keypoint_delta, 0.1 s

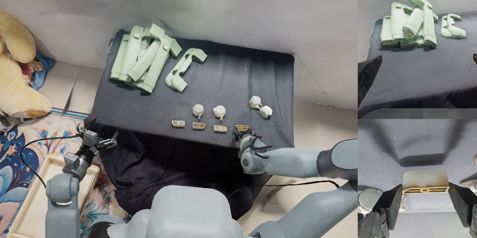R 294 1131 486, 5 71 71, -100 -1 8, 55. L -260 1006 453, 35 24 91, 93 1 -36, 101. Camera 1168, 1 91 42, 100 -2 0

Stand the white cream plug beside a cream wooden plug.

R501508500490500501511501499
